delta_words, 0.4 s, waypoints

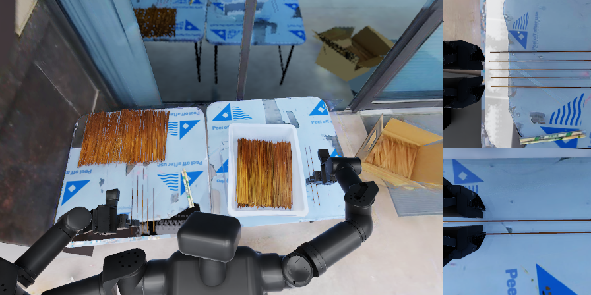R 508 1268 453, 0 99 15, 100 0 -2, 13. L -396 1149 204, 11 99 10, 98 -12 13, 11. Camera 1288, 1 88 47, 100 -1 0

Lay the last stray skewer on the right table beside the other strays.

R left 25 up 133 near 2 cw 5 open 1 L right 0 tipaway 0 open 1
